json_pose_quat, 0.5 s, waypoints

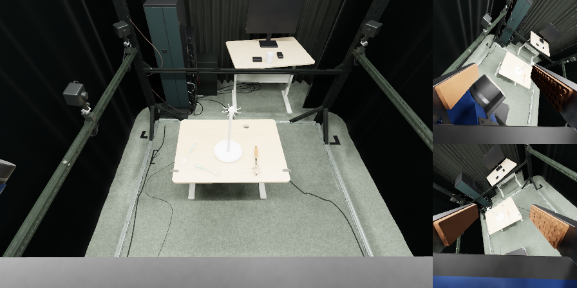R 330 -509 1008, 77 4 -63, -33 -83 -45, 75. L 284 484 945, 75 -7 -66, 29 -86 42, 75. Base. Camera 24 1 1226, 64 0 -77, 0 -100 -1
{"right": {"position": [0.330, -0.509, 1.008], "rotation": [0.140, -0.867, 0.254, -0.405], "gripper": 0.075}, "left": {"position": [0.284, 0.484, 0.945], "rotation": [0.136, 0.883, 0.226, 0.388], "gripper": 0.075}, "base": [0.000, 0.000, 0.000]}

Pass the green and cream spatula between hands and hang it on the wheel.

{"base": [0.025, -0.001, 0.000]}
